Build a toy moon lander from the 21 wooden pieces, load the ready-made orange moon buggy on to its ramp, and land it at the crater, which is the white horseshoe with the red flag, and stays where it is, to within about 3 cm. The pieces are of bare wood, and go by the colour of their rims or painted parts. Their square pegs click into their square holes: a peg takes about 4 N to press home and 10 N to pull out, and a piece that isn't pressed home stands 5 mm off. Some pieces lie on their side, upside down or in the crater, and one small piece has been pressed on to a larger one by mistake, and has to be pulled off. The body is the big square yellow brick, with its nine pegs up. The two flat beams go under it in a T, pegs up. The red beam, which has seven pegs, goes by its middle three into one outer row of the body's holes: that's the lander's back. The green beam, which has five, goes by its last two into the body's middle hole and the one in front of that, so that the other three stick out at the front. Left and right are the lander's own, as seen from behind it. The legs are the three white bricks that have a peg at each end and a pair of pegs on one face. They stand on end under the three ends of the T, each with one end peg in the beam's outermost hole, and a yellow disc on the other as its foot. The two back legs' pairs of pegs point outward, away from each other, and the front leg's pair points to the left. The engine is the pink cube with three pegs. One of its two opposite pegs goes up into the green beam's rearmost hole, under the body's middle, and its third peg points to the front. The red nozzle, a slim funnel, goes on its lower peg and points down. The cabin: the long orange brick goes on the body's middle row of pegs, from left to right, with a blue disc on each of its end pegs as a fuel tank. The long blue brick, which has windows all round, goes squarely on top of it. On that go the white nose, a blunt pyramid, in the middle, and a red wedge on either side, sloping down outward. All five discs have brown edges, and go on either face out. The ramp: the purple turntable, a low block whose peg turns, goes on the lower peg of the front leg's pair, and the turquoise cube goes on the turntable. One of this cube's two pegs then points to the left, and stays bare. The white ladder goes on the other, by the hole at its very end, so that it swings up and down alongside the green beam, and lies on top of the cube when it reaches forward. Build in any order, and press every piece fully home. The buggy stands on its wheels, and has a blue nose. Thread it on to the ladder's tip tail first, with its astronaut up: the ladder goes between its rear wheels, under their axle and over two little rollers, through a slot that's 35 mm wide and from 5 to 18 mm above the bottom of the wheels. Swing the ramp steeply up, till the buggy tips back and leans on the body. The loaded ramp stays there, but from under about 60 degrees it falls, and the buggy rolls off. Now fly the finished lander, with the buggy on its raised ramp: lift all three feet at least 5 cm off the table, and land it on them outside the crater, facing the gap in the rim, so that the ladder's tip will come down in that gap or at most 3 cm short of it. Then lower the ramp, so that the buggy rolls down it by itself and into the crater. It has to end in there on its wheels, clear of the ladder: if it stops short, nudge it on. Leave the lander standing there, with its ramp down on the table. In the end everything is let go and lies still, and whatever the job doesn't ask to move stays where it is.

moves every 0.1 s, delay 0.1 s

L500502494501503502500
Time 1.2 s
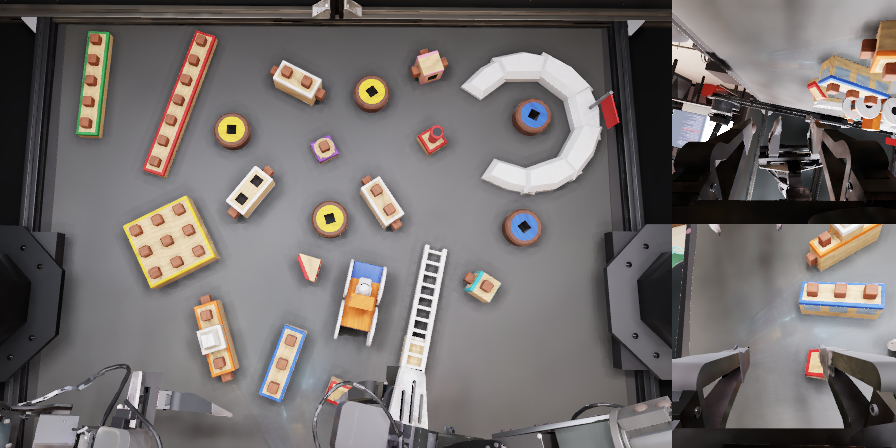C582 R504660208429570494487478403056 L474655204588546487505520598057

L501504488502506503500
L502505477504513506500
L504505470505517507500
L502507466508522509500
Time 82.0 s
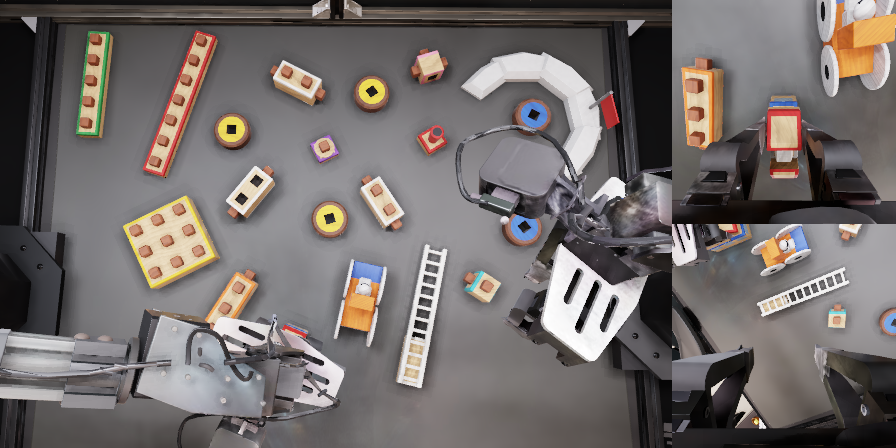C582 R546618246472594479446467422049 L490666231501600501593500463031

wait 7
L499501500
hold
hold
hold
hold
hold
hold
L500500498
L500500498
L499500498
L499500498
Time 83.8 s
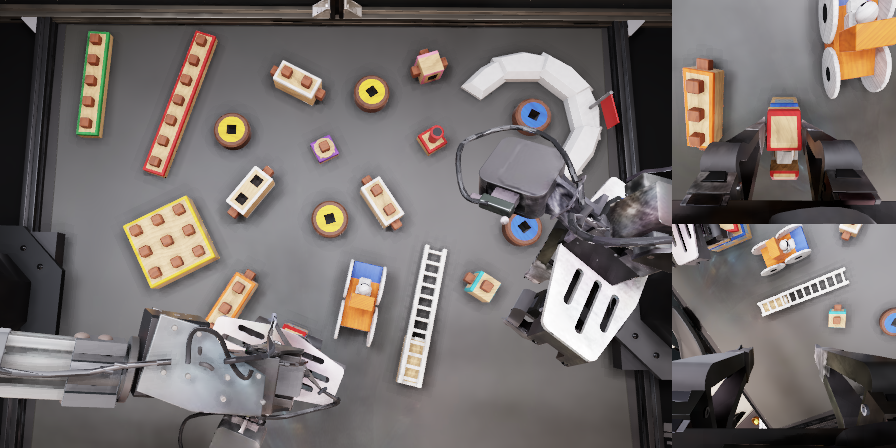C582 R546618246472594479446467422049 L490667232501600501593500464031

hold
L500500498
L499501498500500501490
L499504498
L499506499500500502490
L499508499
L499506499
L499506499
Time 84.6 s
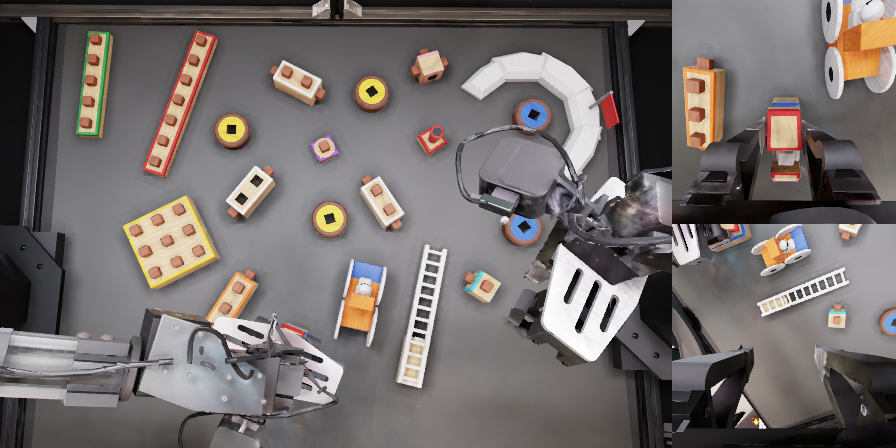C582 R546618246472594479446467422049 L490667232500600501593500464031

L499506498
L498506499
L498506499
L498506499
L498506499
L498506498
L499505499
L498506499
L498506499
L498506499
L499506499
L500501499
L501495499500500499490
L502496498
L503496497
L502496498
L502496498
L502497498
L503497498
L502499498
L501502498
L500505498500501501490
L499507499
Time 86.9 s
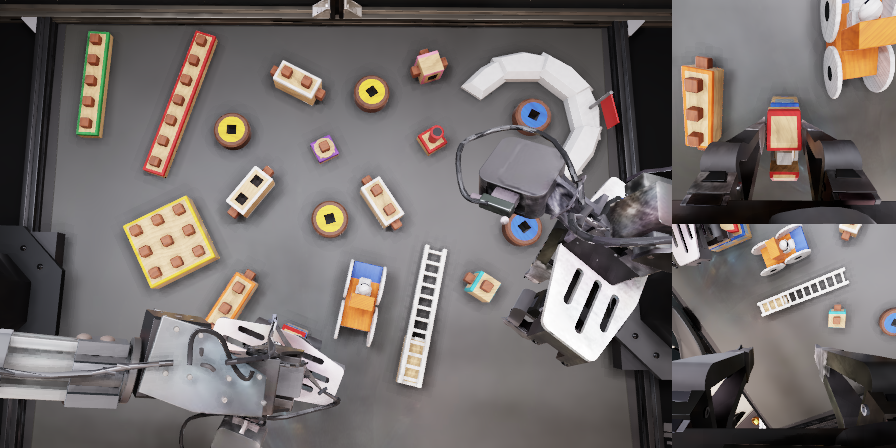C582 R546618246472594479446467422049 L490668231500600501593500464031

L499506499
L500503499
hold
hold
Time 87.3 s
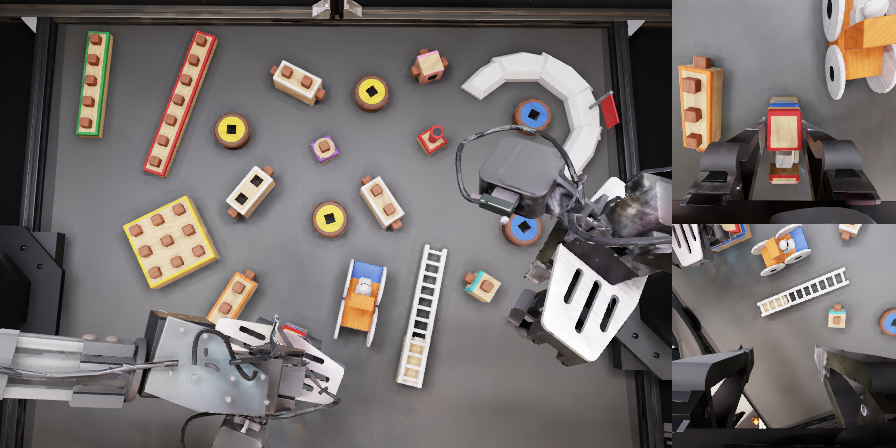C582 R546618246472594479446467422049 L490669231500600502593501464031

L499504500500500501490
L497508500
L497508501
L496509501
L495511502500499502490
L494512502
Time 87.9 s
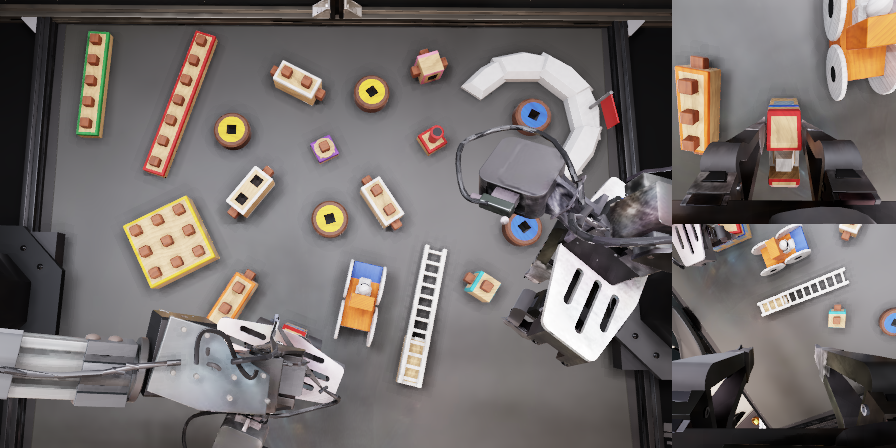C582 R546618246472594479446467422050 L490670231500600502593501464031

L494511502
L495510501
L495510501
L495509502
L495509502
L495509502
L495510501
L496509501
L496509502
L495509501
L495509501
L496509501
L495509501
L495510502
L495510502
L496509501
L496509502
L495510501
L496509501
L496509502
L498504501500500501490
L501499499500500500490
L500499499500500500514
L500500500500500500509
L500499500500500500507
hold
